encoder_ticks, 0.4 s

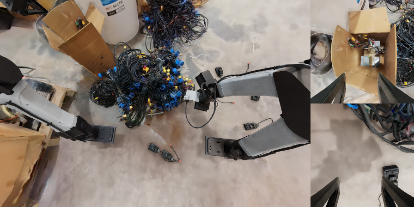R joints 26 111 40 -19 0 -55, 225 -212 99, 0 0 -100, 99 -14 0, 62. L joints 25 116 133 -80 18 65, 435 472 465, 52 -10 -85, -61 -74 -29, 49. Camera 49 -2 738, 23 7 -97, 10 -99 -4
2349,3312,2507,1826,2048,1421,62,2335,3364,3562,1132,2258,2785,49

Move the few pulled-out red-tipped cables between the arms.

2208,3389,2584,1822,2053,1216,63,2335,3364,3562,1132,2258,2785,50
